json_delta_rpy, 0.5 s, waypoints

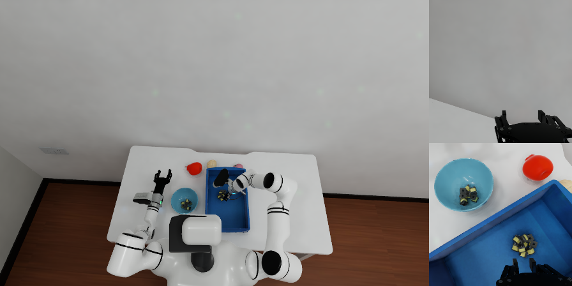R 384 -69 118, 13 22 -97, 90 -44 2, 25. L 473 277 153, 100 -7 -6, -4 -93 36, 62. Camera -112 -36 1417, 53 4 -84, 8 -100 1

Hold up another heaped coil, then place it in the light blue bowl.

{"right": {"position": {"x": 6.9, "y": -13.3, "z": -17.7}, "rotation": {"roll": -3.5, "pitch": -0.2, "yaw": 3.0}, "grip": 0.42}}
